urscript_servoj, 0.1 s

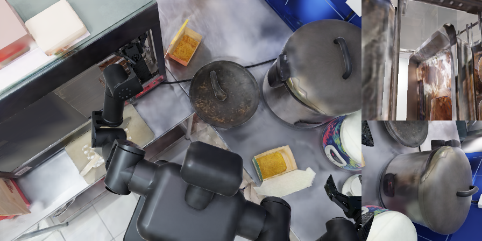R joints 21 -23 -71 -152 6 74 95, 269 -456 416, 78 26 -57, 34 -94 3, 95. L joints -17 27 19 -128 -103 -59 -87, 499 494 431, 64 67 -38, -74 67 -7, 95. Camera 7 49 1428, 22 9 -97, 36 -93 0
servoj([0.3727, -0.4072, -1.2477, -2.6472, 0.1069, 1.2974, 1.6602]) # right
rq_move(0) # right
servoj([-0.2995, 0.4746, 0.3338, -2.2418, -1.7977, -1.0240, -1.5117]) # left
rq_move(0) # left

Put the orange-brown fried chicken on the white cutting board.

servoj([-0.3035, 0.4785, 0.3397, -2.2238, -1.7918, -1.0224, -1.5032]) # left
rq_move(21) # left
